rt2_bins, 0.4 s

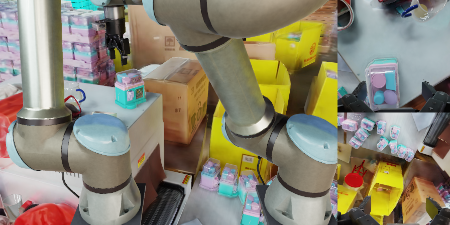R 378 -293 957, 49 -1 -87, 1 100 -1, 87. L 596 300 715, 0 0 -100, 77 64 0, 88. Camera -564 69 1079, 89 2 -45, 3 -100 0

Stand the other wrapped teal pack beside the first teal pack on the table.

0 128 128 128 128 128 128 0 133 105 127 128 128 136 0
